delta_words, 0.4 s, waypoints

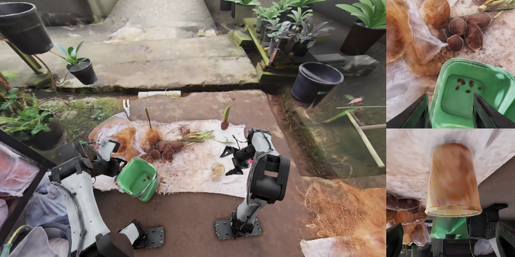R 142 724 343, -70 71 -10, 16 2 -99, 94. L -335 598 303, 22 77 59, 96 -6 -27, 46. Camera 842, -2 78 63, 100 3 0

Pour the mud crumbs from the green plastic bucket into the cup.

R right 90 up 40 near 30 tipaway 18 ccw 7 tipright 17 open 1 L left 9 down 35 near 1 tipaway 11 cw 14 tipright 4 close 1
